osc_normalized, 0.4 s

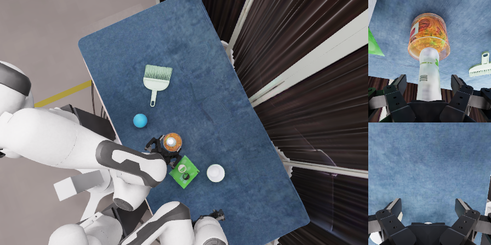R 415 -324 166, 0 0 -100, -100 0 0, 85. L 411 -16 131, 60 37 -71, -53 85 0, 70. Camera 453 -58 1165, 4 9 -99, 91 -41 0

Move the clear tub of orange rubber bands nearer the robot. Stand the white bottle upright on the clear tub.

[0.000, 0.000, 0.000, 0.000, 0.000, 0.000, -1.00, -0.154, -0.096, 0.196, 0.000, 0.000, 0.000, -0.64]
